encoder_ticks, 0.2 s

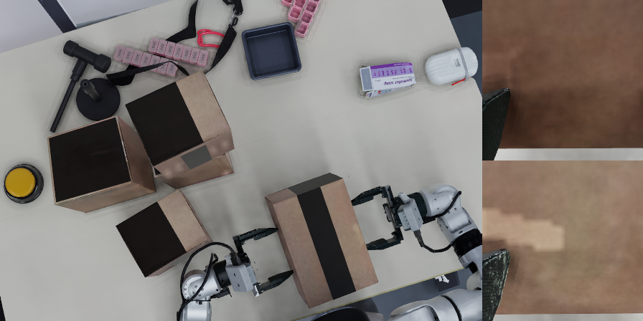R joints -6 -68 15 0 65 -29 80, 196 -131 178, -1 100 0, 97 1 23, 82. L joints -10 40 -5 -27 -34 4 -65, 198 27 180, 3 -100 -2, -97 -2 -24, 82. Camera 200 105 1547, 14 -5 -99, -33 -94 0
1981,1274,2219,2048,2783,1718,2960,82,1938,2502,1990,1745,1665,2098,1310,82

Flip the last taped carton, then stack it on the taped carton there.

1960,1376,2171,2100,2676,1504,2985,82,1939,2431,1991,1801,1809,1829,1273,82
